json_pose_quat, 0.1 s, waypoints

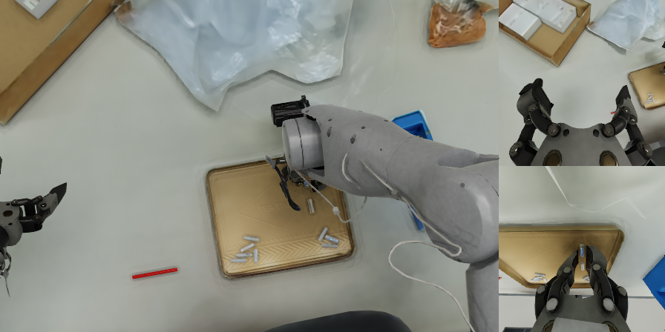R 443 -104 19, 0 0 -100, 2 -100 0, 13. L 457 340 262, 78 -22 -59, -28 -96 -1, 121. Camera 192 43 1201, 24 -4 -97, -16 -99 0
{"right": {"position": [0.443, -0.104, 0.019], "rotation": [0.001, 1.000, 0.009, 0.000], "gripper": 0.013}, "left": {"position": [0.457, 0.340, 0.262], "rotation": [0.060, 0.882, -0.128, 0.449], "gripper": 0.121}}

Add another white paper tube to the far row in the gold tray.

{"right": {"position": [0.437, -0.105, 0.037], "rotation": [0.001, 0.999, -0.051, 0.000], "gripper": 0.012}}
